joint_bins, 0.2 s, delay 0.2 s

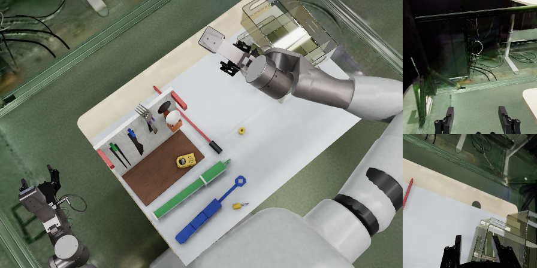R joints 18 70 -27 -120 78 60 -42, 462 -364 263, 64 -19 -75, 20 -90 40, 48. L joints -2 14 10 -77 -11 3 -1, 577 246 120, 95 -13 -27, -14 -99 -3, 70. Camera 109 34 1206, 23 -20 -95, -64 -77 0

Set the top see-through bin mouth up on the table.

150 131 120 145 153 142 124 176 128 128 128 128 128 128 128 255
